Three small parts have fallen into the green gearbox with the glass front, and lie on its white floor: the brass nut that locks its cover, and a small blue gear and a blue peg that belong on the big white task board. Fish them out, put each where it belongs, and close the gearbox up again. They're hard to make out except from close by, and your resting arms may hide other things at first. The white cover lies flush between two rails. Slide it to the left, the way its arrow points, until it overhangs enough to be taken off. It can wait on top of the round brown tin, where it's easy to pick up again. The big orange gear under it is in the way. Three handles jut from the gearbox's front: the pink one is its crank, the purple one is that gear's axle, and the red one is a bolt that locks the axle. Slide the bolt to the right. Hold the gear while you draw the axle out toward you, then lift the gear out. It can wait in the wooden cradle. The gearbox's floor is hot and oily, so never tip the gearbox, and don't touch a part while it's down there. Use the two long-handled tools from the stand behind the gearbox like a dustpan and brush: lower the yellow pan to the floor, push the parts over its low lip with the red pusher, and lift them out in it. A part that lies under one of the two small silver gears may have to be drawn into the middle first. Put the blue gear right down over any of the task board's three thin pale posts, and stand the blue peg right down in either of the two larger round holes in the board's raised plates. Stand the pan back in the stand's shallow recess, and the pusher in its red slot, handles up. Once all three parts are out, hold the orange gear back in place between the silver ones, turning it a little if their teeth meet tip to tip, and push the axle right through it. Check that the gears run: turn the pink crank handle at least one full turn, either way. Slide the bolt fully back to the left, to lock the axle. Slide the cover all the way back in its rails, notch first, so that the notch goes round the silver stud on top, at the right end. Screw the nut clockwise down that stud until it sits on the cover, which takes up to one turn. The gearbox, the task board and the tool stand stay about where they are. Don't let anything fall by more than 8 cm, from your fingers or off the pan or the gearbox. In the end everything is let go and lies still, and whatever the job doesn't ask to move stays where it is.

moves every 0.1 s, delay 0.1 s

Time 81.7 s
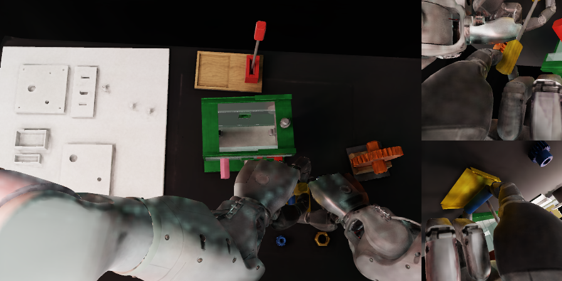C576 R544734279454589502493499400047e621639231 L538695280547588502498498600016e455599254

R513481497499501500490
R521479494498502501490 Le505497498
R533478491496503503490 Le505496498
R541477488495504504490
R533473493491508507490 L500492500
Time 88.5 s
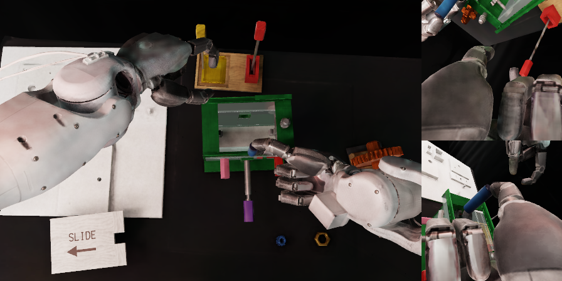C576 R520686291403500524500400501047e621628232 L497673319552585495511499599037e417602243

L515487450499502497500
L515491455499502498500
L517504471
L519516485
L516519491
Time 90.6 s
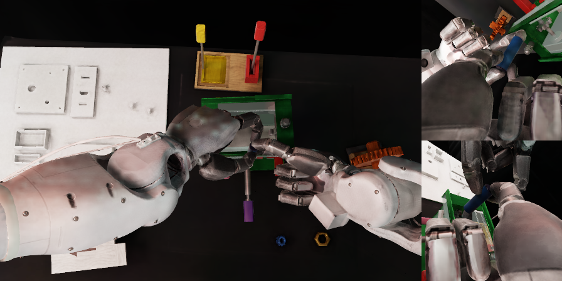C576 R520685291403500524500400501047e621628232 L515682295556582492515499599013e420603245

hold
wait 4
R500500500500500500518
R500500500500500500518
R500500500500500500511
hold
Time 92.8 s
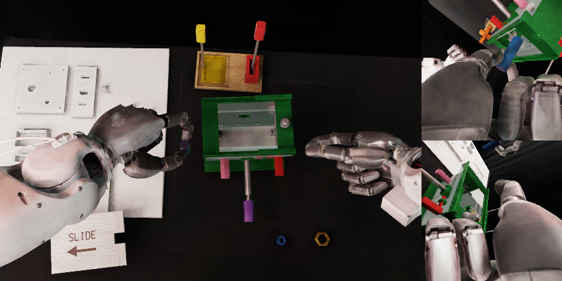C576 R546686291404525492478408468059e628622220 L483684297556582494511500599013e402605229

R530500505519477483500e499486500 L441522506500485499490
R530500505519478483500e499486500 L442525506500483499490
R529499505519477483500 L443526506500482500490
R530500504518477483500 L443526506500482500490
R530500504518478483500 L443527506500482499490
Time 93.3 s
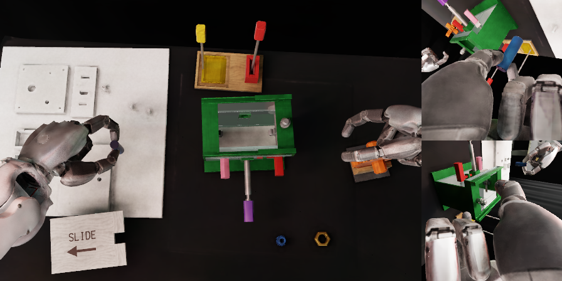C576 R562685294427561470475435428059e628617219 L452697300556582510482500598013e392613217

R530500504518478483500 L443527506500481499490
R527504504518477483495 L449529504500483500490
R524508504519477483495 L455530504500486500490
R521513503519478483487 L474532502499492500490
R518517503518478483489 L489535500499496500490
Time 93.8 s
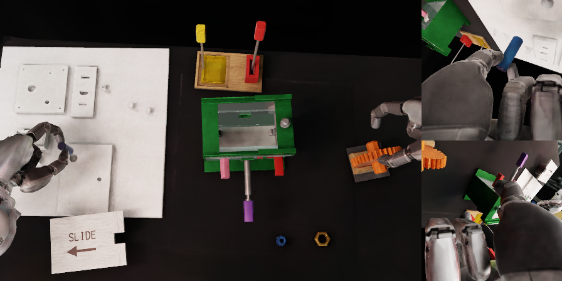C576 R576687297466590474496471404053e629616216 L425712302551582526454500589013e389622213

R516519503518478484485 L497530499
R515519503518478484490 L500524498
R511522501513483488490 L501512500
R507523501509488492495 L500503500
R504522500504494496500
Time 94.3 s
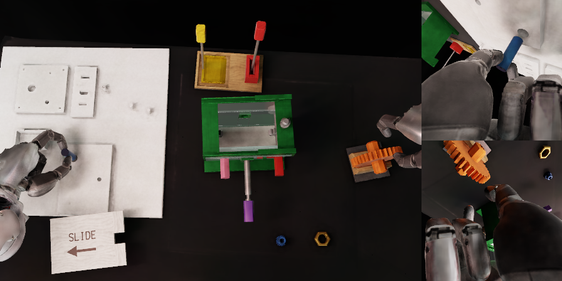C576 R583697299498600497528498404029e630617215 L423724302550582526452501588013e391627220

R501521499
R500512500
R500503500
hold
hold
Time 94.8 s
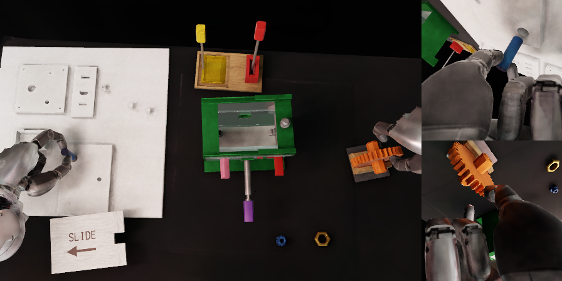C576 R584704299500600499531499405028e629619218 L423723302550582527452501588013e391627220

R500505500 L500502500
R500511500501500500500 L500504500499500500490
R501518499 L500505500
R502522499 L500506500499501501490
R501518499 L500505499
R500513499 L501503500
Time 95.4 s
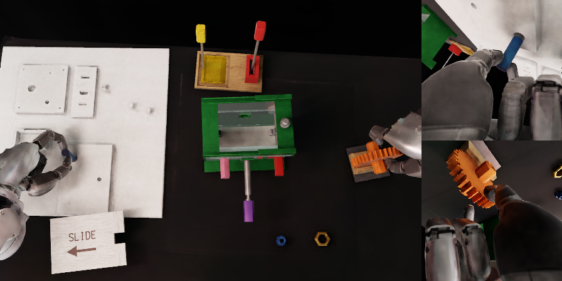C576 R584711299500600500531500405028e628620220 L423726302550583525453502588013e392628221

R500506499501500500478 L501503500
R500502499501500500478 L501504500
R500500500500500500495 L500504500
R500500500500500500494 L500504500
R500500500500500499494 L500504500
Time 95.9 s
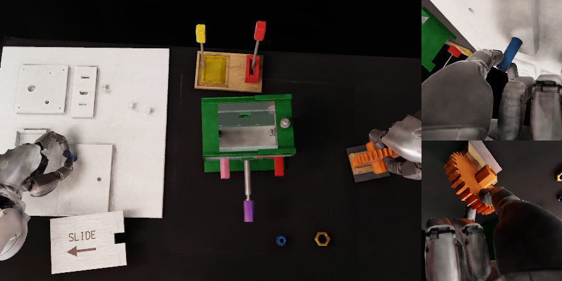C576 R584713298500600501531501405014e628621222 L423727302550583525453502588013e392629222

L501503500
hold
hold
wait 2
R500493500 L500503500
R500486500 L500505500
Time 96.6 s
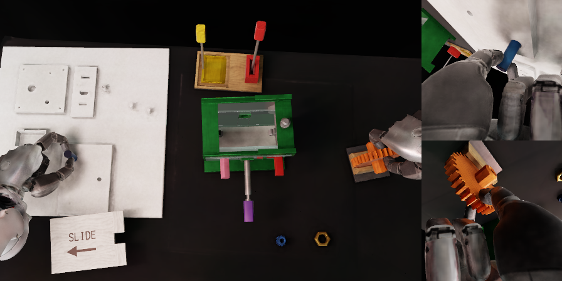C576 R584713298501600501531500405014e628620221 L423729302550583525453501588013e393630223

R500477501 L500504500499500500521
R500472501 L500501500500500500521
R500460501 L500500500500500500515
R500449501
R500442501 L497492498
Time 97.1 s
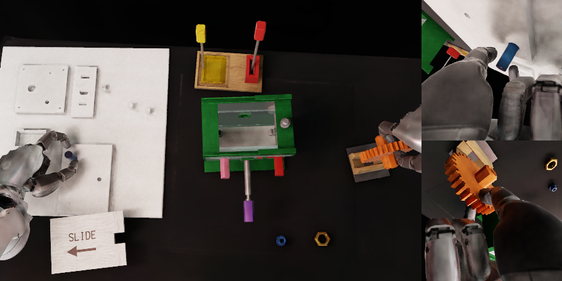C576 R584697299501600500531500405014e630617215 L423730302550583525453502588029e393630223

R500439500 L493483496
R491446502500501502490 L489473494
R482455504 L487466493
R466470506500502502490 L502469492497497493500
R454482508500503503490 L519475490493494488500
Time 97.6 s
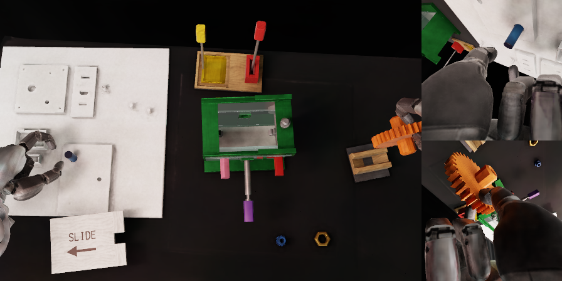C576 R578670300499600500529501404014e631613211 L420718299551583524453504588029e388625212

R446493509499503504490 L538478486488492481500
R442499510499503504490 L553477485485490476500
R441501509499503504490 L557478483484489475500
R441501509500504504490 L558478482485489474500e497519482
R441500510500504504490 L558479482484489473500e499509496
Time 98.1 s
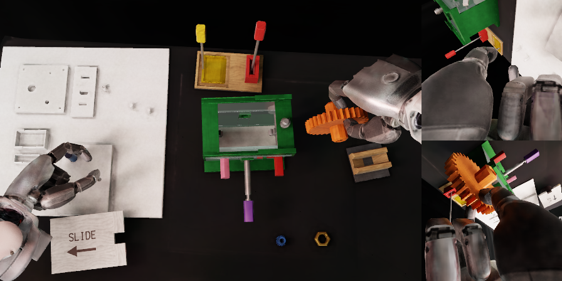C576 R549667305491600499522501403014e621607228 L443707291577562517448545573029e385627201

R441500510499503505490e469500536 L557482481483489474500
R447502509499503504490e469501532 L557493480483490474500
R452504507499503503490 L558501479482490473500
R466513505500502499490 L556516477481489473500
R479523503500501496490 L553526477482489473500
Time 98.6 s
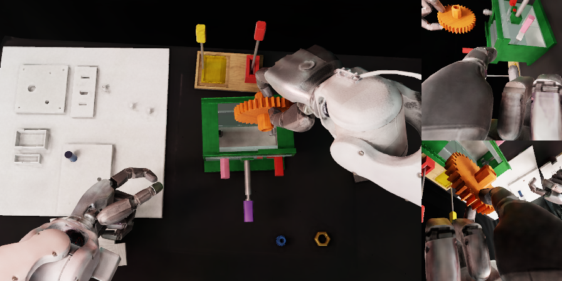C576 R522669309485599499516501401014e605606245 L474702281595522522470586542029e389628212

R489532501500500494490 L552535476482489473507
R495536500500500492490e477499513 L551538477482490472507
R497535500500500493490e477497511 L547534482486493479505
R497531500501500495490 L543527487491495486500e526549513
R498526500501500496490 L533517493496498493500e517538502
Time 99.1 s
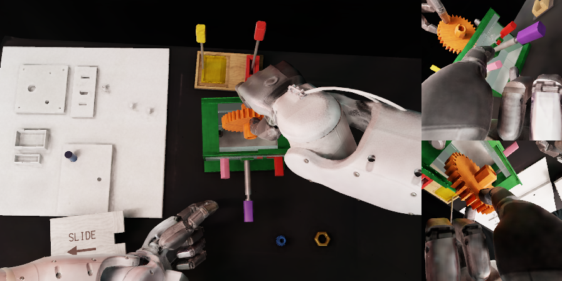C576 R517686310497600499516499401014e594607252 L500720271591487539508599513036e402646233

R498520500500500497490 L523512496
R499510500e490496503 L512505500
R500503500e494493501 L504502499
hold
hold
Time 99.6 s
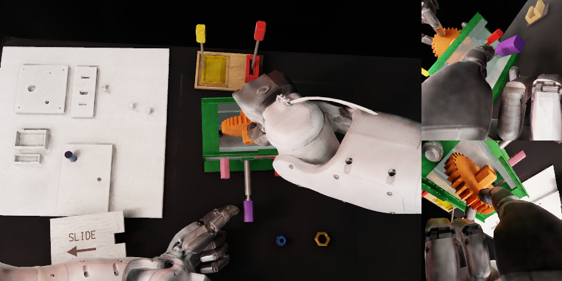C576 R517692310501600499515499401014e589608254 L508724270590485540512599511036e408656234

hold
hold
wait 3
L507498498498500500500
L514496496496499500500
L516497497497500500500
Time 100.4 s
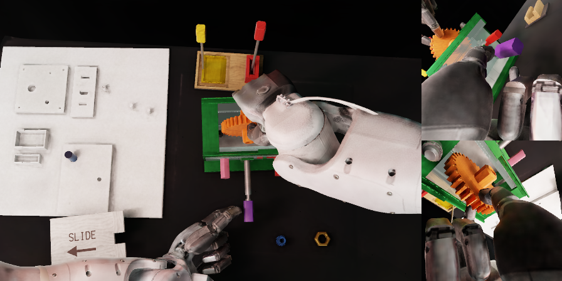C576 R517692310500600499515499401014e589608254 L510723270590486541511599509036e408657235

Re492489500 L515499499e502514493
Re492489500 L508499500499500500469e499512491
L500501499499499500469
L500500500500500500490
L500499500500500500492
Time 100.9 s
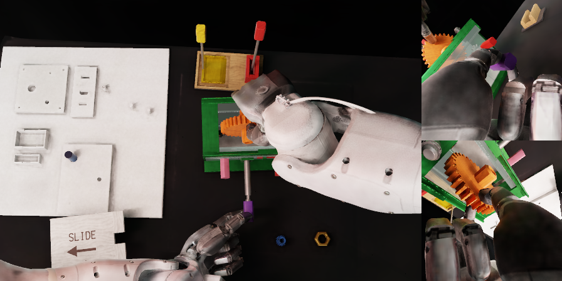C576 R516692310500600499516499401014e588606254 L514723269590487541511599507017e409660234

L500499500500500500492
L500500500500500500492
R499506500
R499512501499501500490
R500517502498502500490
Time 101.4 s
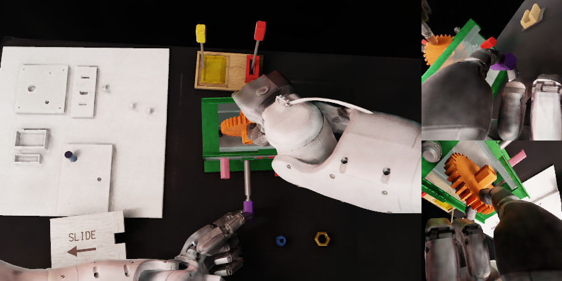C576 R516694310500600499515499401014e587606255 L514723269590487541511599506017e409661233

R500520502e486502505 Le496508489
R500515501499501500490e485497504 L500499500e494509487
R499508500 L500498499498500500490
R500507500 L500497499496499500490
R500507500 L500496500496499500490
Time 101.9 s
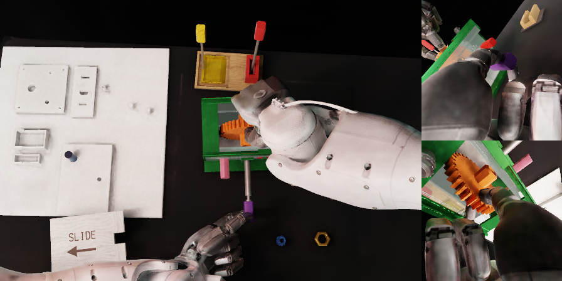C576 R516701310500600497513497401014e582607257 L515722269590488541511599505017e408662231

R500507501e489495501 L500497500497500500490
R500508501e486493502 L500497500497500500490e495507487
R500507500 Le495509486
R501507500
R501504500
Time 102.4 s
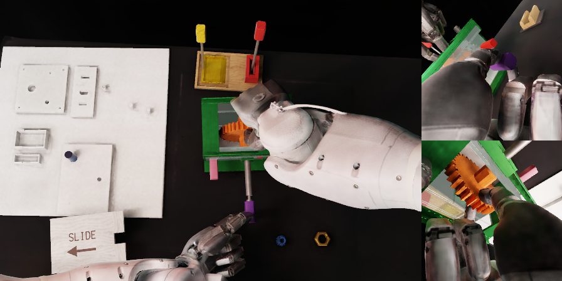C576 R516705310500600497513497401014e578607257 L515721268590489543512599500017e407663229

Re495496500
Re495496500
hold
hold
hold
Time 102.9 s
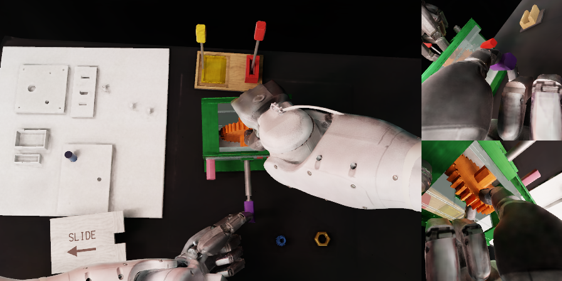C576 R516706310500600497513497401014e577606258 L515721268590490543512599500017e406663228

hold
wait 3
L500501503
L500501506
L500501508
L500500508
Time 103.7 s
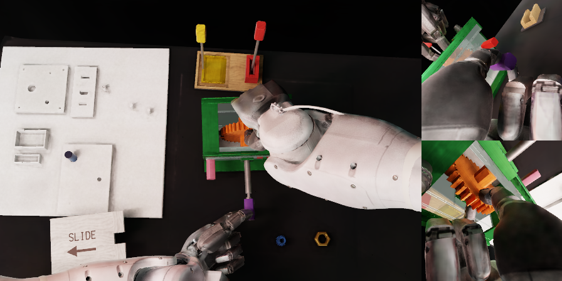C576 R517706310500600497513497401014e577606258 L515721270590490542511599500017e407663228

L500500511500500497490
L500500514500500495490e501504497
L499500518500500493490e501505497
L499500518500500490490
L499500519500499490490
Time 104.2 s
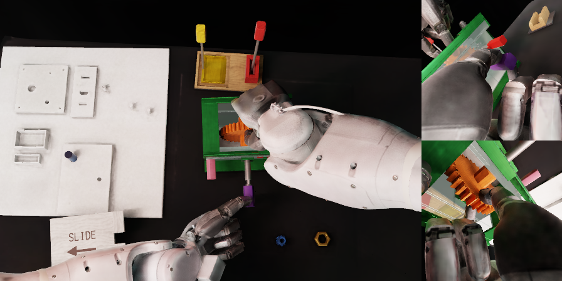C576 R517706310500600497513497401014e577606258 L515721277589482542520598499017e407664228

L499500520500499490490
L499500517500500494490
L499500512501500498490
L499500510
L499500508
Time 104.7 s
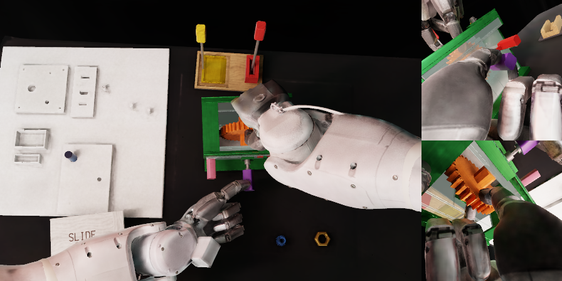C576 R517706310500600497513497401014e577606258 L515721284586471542532595500017e409666229

L499499506
L499499503
L499500502
L499500502
L499500502
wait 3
R500500500499501500490 L500499501499499500490
hold
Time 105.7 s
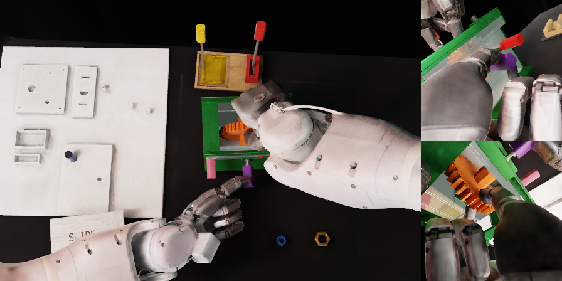C576 R516706310500600497513497401014e577606258 L515721286586471542532595500017e410666230

Re491492499 L499499502500499500490
Re489491499 L499500503
L500500504
L500499503
L500499502
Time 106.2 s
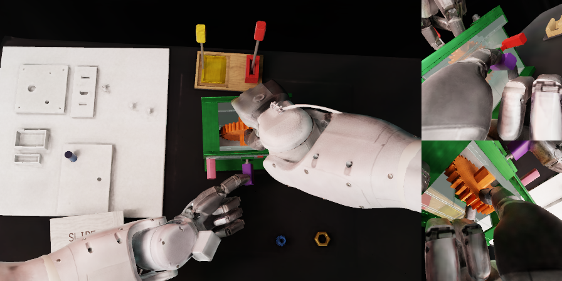C576 R516706310500600497512497401014e575604257 L515721287586471543532595500017e410666230

Re492494499
Re492494499
hold
hold
hold
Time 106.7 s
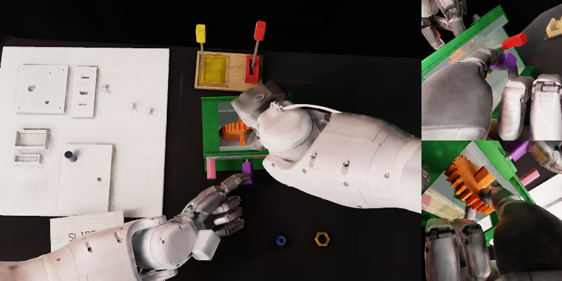C576 R516706310500600496512496401014e573603257 L515721287586471543532595500017e410666230

hold
R501500500500501500514
R501500500500501500511
R500500500500500500508
hold
hold
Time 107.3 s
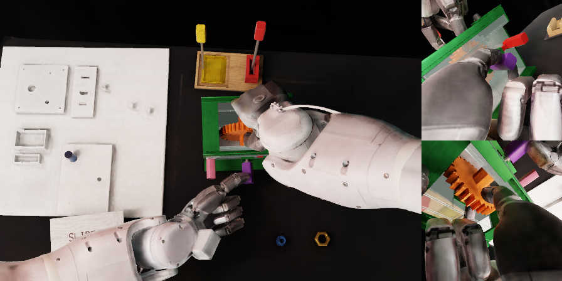C576 R516706310500600496512496401020e573602257 L515721287586472543532595500017e410666230

hold
R500491501 L500499502
R500483501 L500499504
R500473500 L500499505
R500467500 L501499504
R503465500498502502500e503473487 L501499503500500499521
R505467498497504504500e505474485 L500499501500500499521
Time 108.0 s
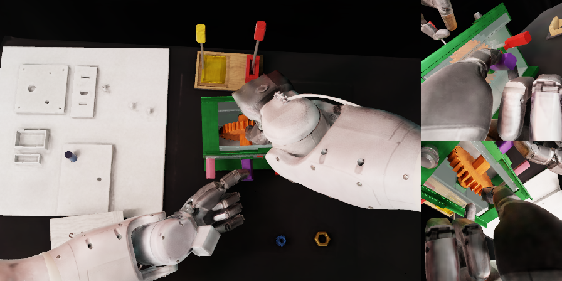C576 R517694310500600495511495401020e576596254 L515721289586472543532595500018e410666230

R513479495494510509500 L500500500500500500515
R522490492490516514500 L501501498
R527496491488520517500 L497503491
R529498490487522519500 L492504484
R530499489486523520500e540508483 L482506482500500504500
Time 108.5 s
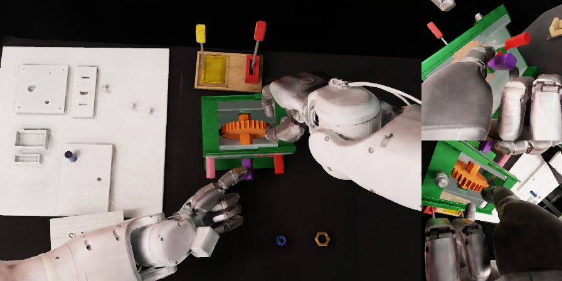C576 R527686306475595482488479403020e590592247 L514721287585471543532595500034e409665229

R530499489486523520500e538509481 L476507484500499508500
R530499490486522520500 L468509491500499514500
R530499489486523520500 L464510497499499519500
R530500489486523520500 L466508504499499517500
R530500489486523520500 L471506508500500513500
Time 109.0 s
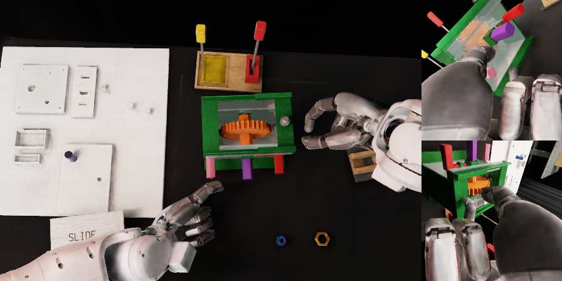C576 R544687300434572480464446424020e611599236 L498725282589491545510600500034e401659224

R524503488486522520500 L481503513500500507500
R517506489486522520500 L490501517
R507511489486523520505 L496500510
R500515489486523520505
R493519489486523520507
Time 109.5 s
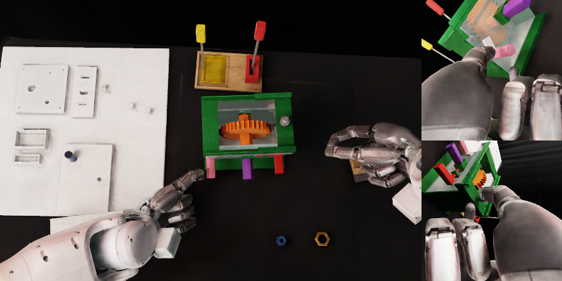C576 R553691293408538499466416459023e624610224 L491726288589499545501600500034e399655224

R489521489486523520505
R487521488486522519507
R487522488485522519505
R487523491487519517506
R487524493490517514500
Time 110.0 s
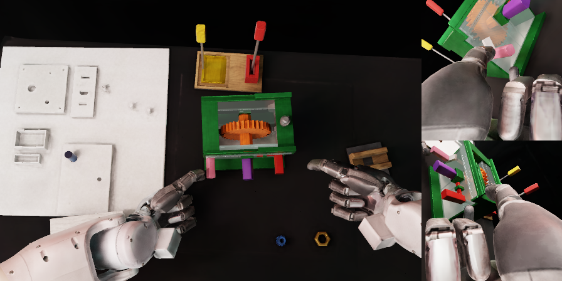C576 R546703286406507533490401494032e625621225 L491726288589499545501600500034e399655224

R487529497494510508500
R488533501497503504500
R489527503
R492520503
R496510502
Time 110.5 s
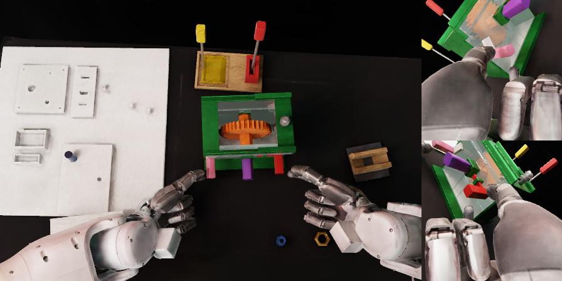C576 R540717286410500545501400503035e620630234 L491726288589499545501600500034e399655224

R498502500
hold
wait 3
R495500504 L504500503
R489500507 L509499506
R487500508 L511499508
